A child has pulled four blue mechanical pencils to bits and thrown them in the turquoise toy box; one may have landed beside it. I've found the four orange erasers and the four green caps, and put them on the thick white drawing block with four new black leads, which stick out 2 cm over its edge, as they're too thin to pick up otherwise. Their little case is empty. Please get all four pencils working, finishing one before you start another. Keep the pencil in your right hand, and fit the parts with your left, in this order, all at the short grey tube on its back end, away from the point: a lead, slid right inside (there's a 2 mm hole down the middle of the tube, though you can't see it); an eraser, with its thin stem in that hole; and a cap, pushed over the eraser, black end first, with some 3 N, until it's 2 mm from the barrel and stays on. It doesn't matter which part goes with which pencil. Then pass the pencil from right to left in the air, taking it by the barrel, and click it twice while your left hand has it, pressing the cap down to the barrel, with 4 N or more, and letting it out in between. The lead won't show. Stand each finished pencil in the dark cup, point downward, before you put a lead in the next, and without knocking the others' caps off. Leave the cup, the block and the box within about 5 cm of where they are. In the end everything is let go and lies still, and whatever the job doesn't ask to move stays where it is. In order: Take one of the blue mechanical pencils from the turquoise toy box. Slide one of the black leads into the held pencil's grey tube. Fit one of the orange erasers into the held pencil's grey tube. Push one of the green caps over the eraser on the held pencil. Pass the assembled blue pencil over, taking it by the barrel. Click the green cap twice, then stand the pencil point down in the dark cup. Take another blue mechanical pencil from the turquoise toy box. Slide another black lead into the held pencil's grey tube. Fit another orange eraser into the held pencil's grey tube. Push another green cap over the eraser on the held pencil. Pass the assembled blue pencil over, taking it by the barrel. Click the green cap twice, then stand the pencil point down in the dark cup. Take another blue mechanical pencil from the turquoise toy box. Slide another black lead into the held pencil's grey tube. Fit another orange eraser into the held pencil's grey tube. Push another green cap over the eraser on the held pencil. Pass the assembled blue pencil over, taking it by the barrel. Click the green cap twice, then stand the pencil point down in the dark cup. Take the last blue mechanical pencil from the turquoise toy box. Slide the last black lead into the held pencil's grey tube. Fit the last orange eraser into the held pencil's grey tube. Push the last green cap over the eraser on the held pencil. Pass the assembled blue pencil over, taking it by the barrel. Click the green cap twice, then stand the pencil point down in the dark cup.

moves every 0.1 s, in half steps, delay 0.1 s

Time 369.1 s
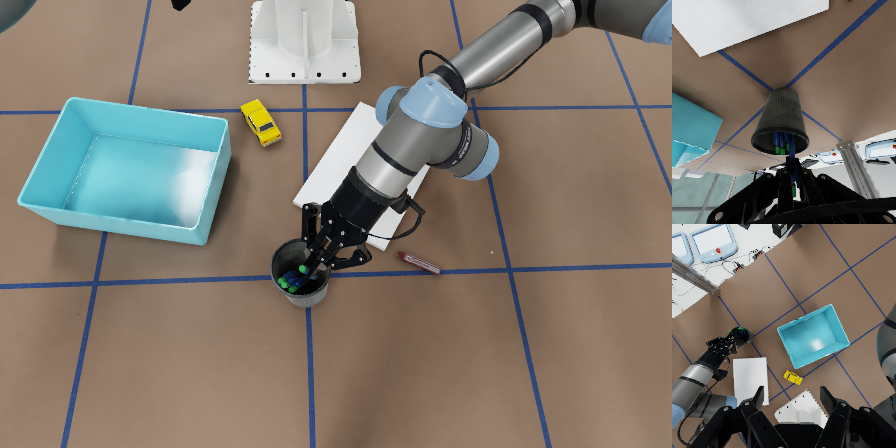C566 R453592361499600501416499554087 L496669306449569449570500429010

L501530506
L500516504
L499508503
L499504503
hold
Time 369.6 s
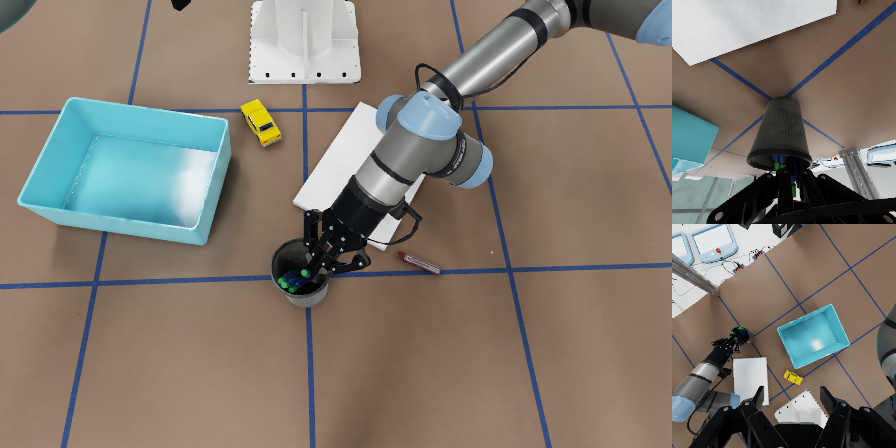C566 R453592361499600500416499554087 L496674306449569449570500429010

hold
hold
L500498500500500500514
L500498500500500500510
L500498500500500500510
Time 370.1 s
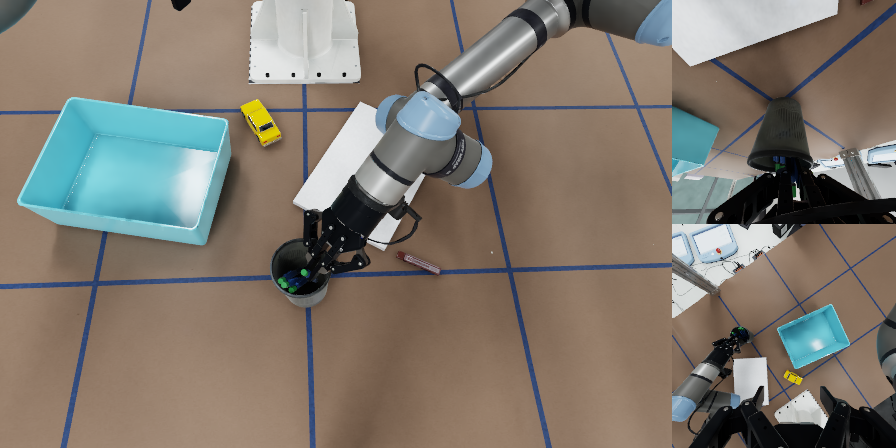C566 R453592361499600500416499554087 L496675306449569450570500429010

L500498500500500500510
hold
hold
L512470509
L523442519
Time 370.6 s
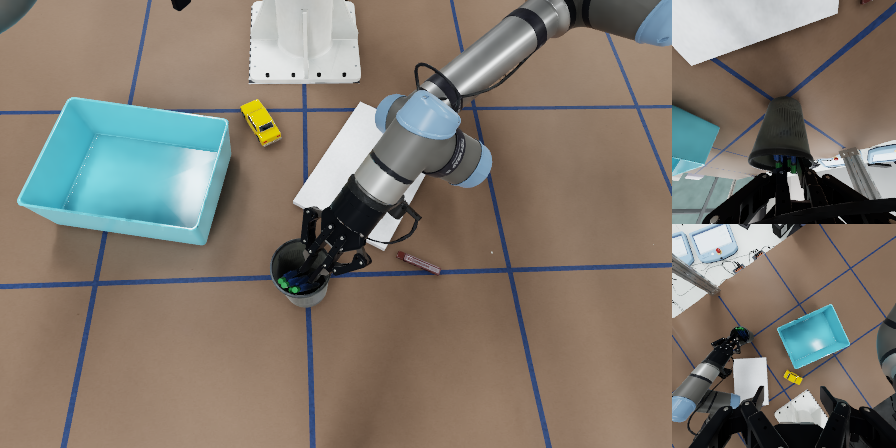C566 R453592361499600501416499554087 L496674307449569450570500429020

L532414528
L540394532
L532414528
L523440519
L513466511
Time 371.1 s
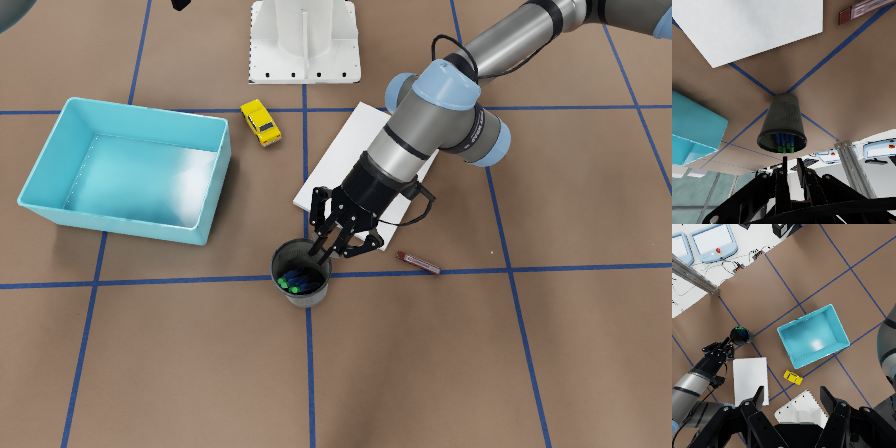C566 R453592361499600501416499554087 L500663310449569450570501429020

L507484505
L505492501
L504496500
hold
hold
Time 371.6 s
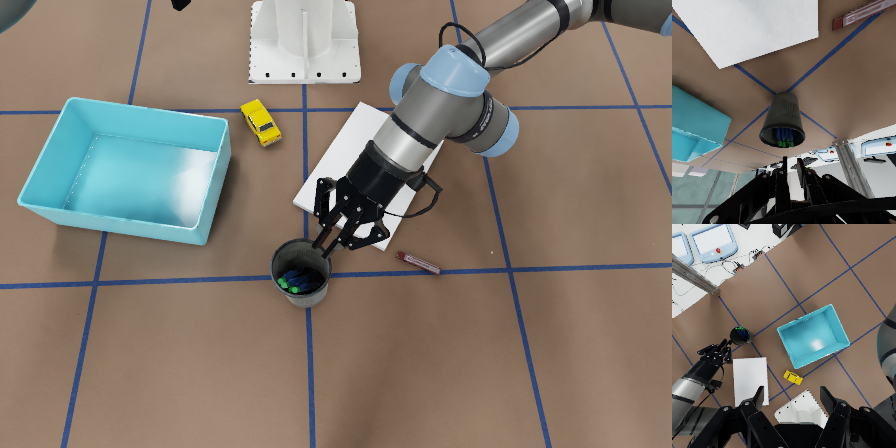C566 R453592361499600501416499554087 L501660312449569450570500429020

hold
hold
L511466512500500500540
L524432525500500500540
L535398537500500500540
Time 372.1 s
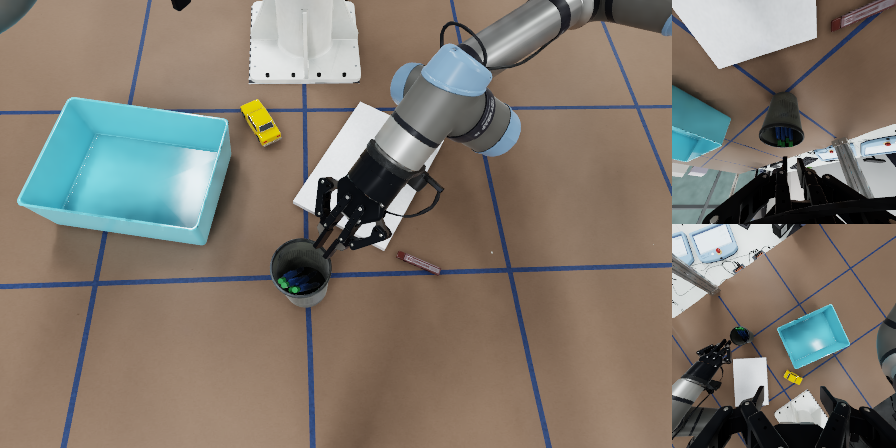C566 R453592361499600501416499554087 L502658312449569450570500429020

L545376546500500500540
L535400537500500500540
L525430527500500500537
L515460517500500500527
L508480509500500500527
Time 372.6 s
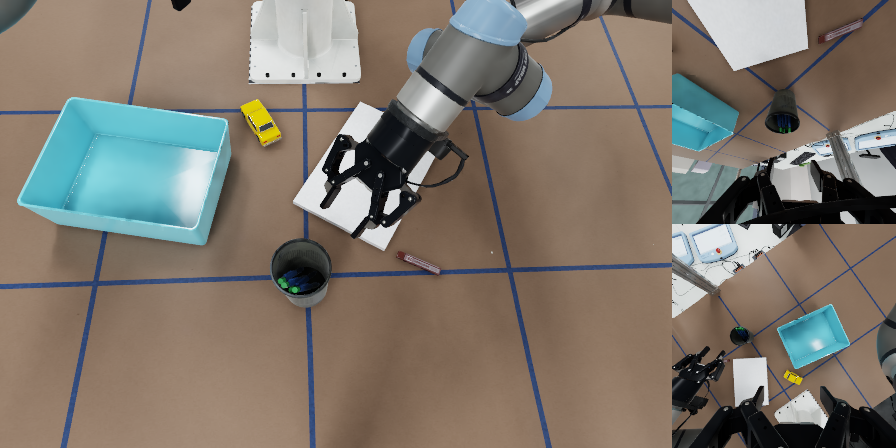C566 R453592361499600501416499554087 L507644317449569450570500429068

L503490505500500500513
L501496502
hold
hold
L499504498
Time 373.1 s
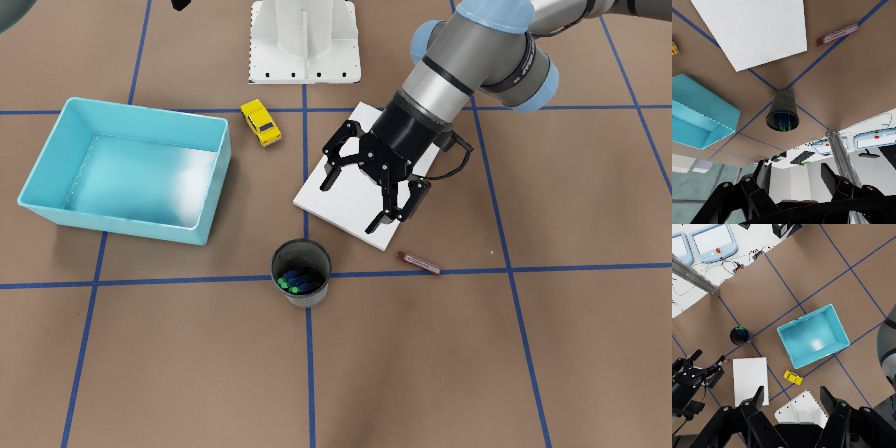C566 R453592361499600501416499554087 L508642318449569450570500429087

L499504498
L499504498
hold
hold
hold
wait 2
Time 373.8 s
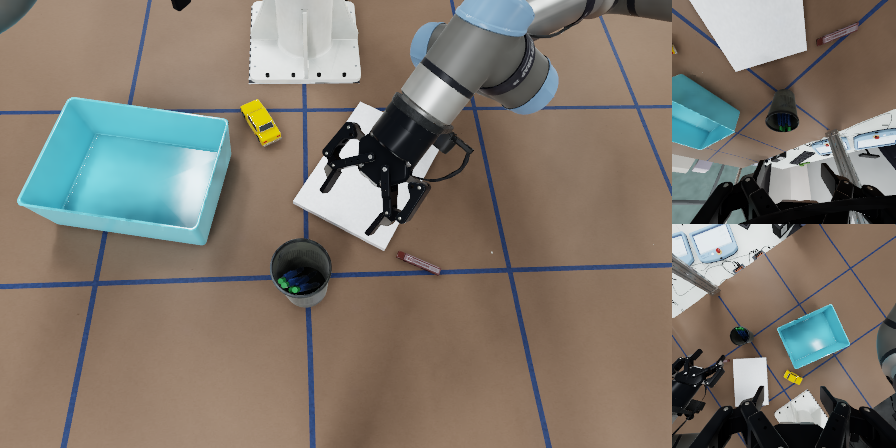C566 R453592361499600501416499554087 L508642318449569450570500429087

hold
hold
hold
hold
hold
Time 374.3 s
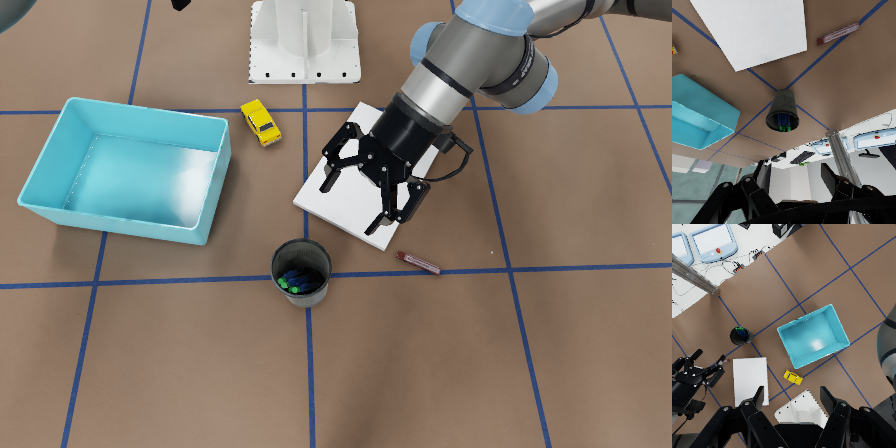C566 R453592361499600501416499554087 L508642318449569450570500429087

hold
hold
hold
hold
hold
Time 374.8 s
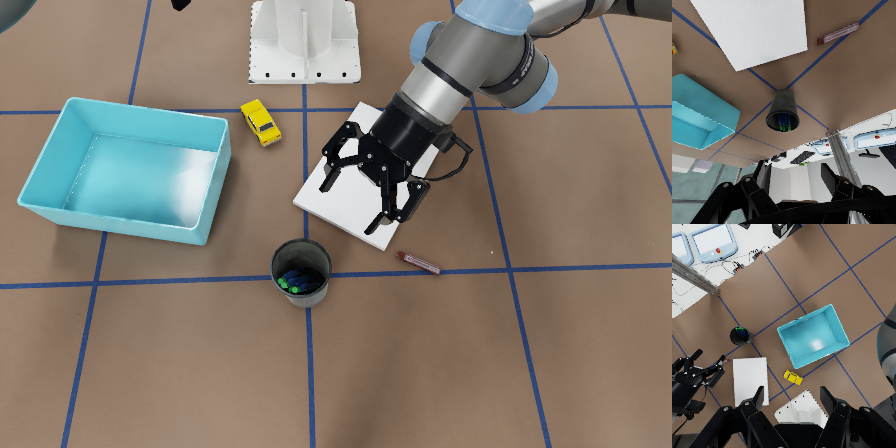C566 R453592361499600501416499554087 L507642318449569450570500429087

done
